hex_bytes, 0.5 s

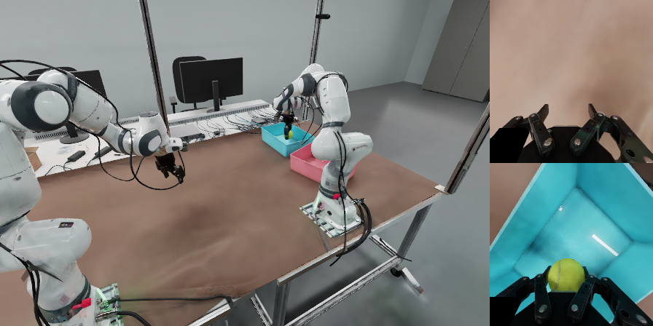R 308 753 1589, 6 100 -3, 36 1 93, 66. L -332 673 945, 10 98 17, 87 0 -50, 85. Camera 822, 0 52 85, 100 0 0

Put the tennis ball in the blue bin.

7F78089808007FF7FDAF9800800800800800800000
